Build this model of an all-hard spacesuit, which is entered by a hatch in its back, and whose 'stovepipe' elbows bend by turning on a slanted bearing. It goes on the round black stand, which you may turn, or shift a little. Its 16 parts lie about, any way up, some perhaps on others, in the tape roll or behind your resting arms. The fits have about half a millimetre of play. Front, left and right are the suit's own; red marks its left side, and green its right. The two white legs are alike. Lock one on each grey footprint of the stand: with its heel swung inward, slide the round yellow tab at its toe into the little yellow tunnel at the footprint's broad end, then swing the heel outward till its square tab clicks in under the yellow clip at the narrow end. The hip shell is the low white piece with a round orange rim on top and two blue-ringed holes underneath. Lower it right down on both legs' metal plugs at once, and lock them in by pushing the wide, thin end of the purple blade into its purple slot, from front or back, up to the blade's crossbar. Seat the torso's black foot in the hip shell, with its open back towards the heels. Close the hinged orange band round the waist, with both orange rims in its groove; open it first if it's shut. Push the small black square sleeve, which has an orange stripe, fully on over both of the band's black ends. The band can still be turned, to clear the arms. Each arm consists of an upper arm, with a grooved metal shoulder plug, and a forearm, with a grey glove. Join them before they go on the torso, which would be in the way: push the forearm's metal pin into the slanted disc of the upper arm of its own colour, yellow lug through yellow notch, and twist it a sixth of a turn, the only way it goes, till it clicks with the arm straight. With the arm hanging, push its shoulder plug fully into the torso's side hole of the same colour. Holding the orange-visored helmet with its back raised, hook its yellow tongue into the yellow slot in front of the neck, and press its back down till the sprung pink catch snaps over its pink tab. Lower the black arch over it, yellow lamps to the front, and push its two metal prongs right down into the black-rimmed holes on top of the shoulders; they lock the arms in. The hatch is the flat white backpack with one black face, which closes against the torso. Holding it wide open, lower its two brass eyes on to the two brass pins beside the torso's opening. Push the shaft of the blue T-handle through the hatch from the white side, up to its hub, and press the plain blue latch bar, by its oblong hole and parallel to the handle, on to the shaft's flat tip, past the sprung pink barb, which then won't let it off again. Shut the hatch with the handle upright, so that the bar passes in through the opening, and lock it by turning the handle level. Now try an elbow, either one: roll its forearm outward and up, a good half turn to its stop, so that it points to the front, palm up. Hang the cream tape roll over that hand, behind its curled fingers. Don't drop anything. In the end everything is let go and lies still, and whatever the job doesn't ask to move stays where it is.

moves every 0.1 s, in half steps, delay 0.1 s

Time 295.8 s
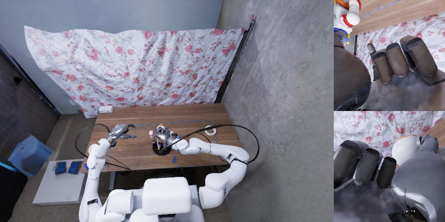C550 R489738408497516599600501503067e608713337 L439733393549586517484490598045e392750273

R504512506
R504512506
R502512506502502500490
R502514506504502498490
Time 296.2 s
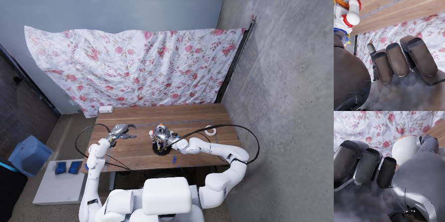C550 R489738410497515599600501503067e608713337 L439733393549586517484490598045e392750273

R500516504502500498490
R502514502
R502514500
R504514500
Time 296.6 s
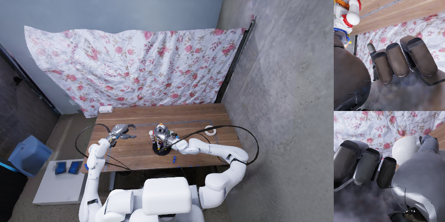C550 R489738410497513599600501503067e608714337 L439733393549586517484490598045e392750273

R504512498
R504512498
R502512498
R500500500500500500490
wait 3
R500502500
R500504500504500500490
R502506498
R502508496502500498490
R502508496504500498490
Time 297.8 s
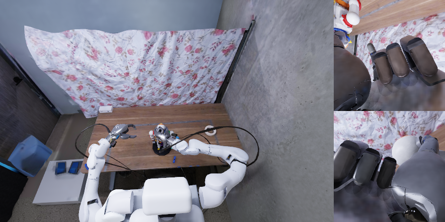C550 R489738410497510599600501503067e608715336 L439733393549586517484490598045e392750273

R502510496
R502514496502502498490
R502516496
R502516496502500498490
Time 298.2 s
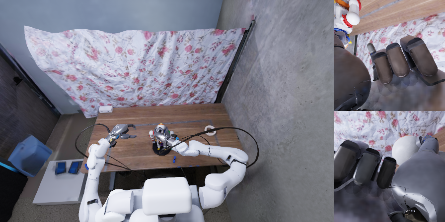C550 R489738410498506600600501502067e608716336 L439733393549586517484490598045e392750273

R502518494504500498490
R503520492506500498490
R503520492506500498490
R503522492504500498490
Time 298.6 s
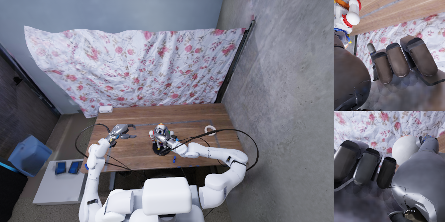C550 R489739410498499600600501502067e608718334 L439733393549586517484490598045e392750273

R503522490504500496490
R503524490504500496490
R503526490504500498490
R503528492
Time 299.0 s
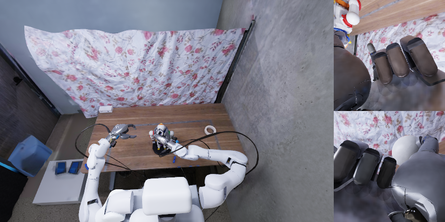C550 R489738410498492600600501502067e608720333 L439733393549586517484490598046e392750273

R503530492
R502530494496500496490
R502528496
R502526496
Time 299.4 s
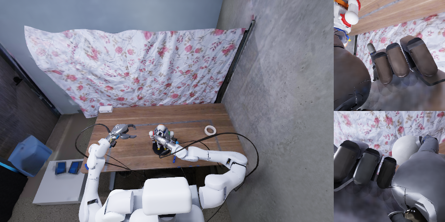C550 R489739409498491600600500502067e608721333 L439733393549586517484490598046e392750273

R502524494
R502524494
R502524494
R502524494
R502524494
R502524494
R502524494
R502522494492500497490
R502520494486500497490
R503518492482498497490
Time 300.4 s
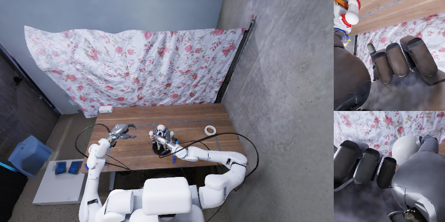C550 R489740409498494600600501502067e609720333 L439733393549586517484490598046e392750273

R502516494484498497490
R502514494484500497490
R500512494484500497490
R500510494484498497490
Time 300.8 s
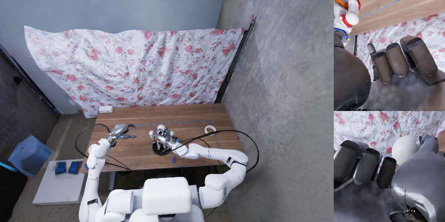C550 R489740409498504600600501502067e609717335 L439733393549586517484490598046e392750273

R500510494484498497490
R502510496492500495490
R502512496
R500514494504498498490
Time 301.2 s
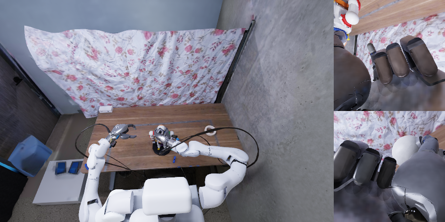C550 R489740409498509600600500502067e608716335 L439733393549586517484490598046e392750273

R501516492506498498490
R501518490504500498490
R501518490504500498490
R501520490506500498490
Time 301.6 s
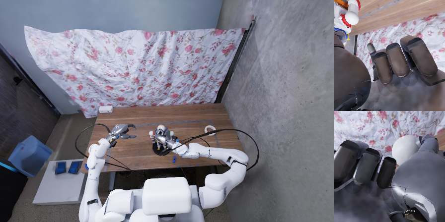C550 R489740408498502600600500502067e609718334 L439733393549586517484490598046e392750273

R501520490506500498490
R501522490504500498490
R501524490502500498490
R503524492
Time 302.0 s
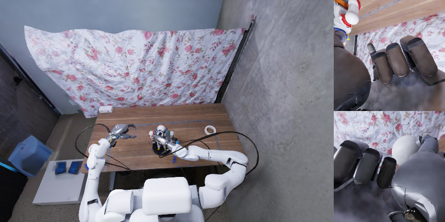C550 R489740408498495600600500502067e609720333 L439733393549586517484490598046e392750273

R503526492498498498490
R503528492
R503530492498500498490
R502530494
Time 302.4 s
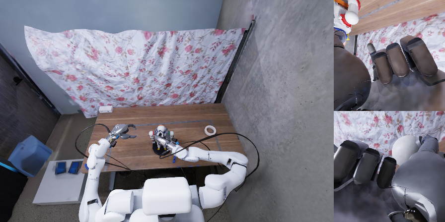C550 R489740408497492600600501503067e609720332 L439733393549586517484490598046e392750273

R502532494
R500532494
R501532492494500496490
R501532492494500496490
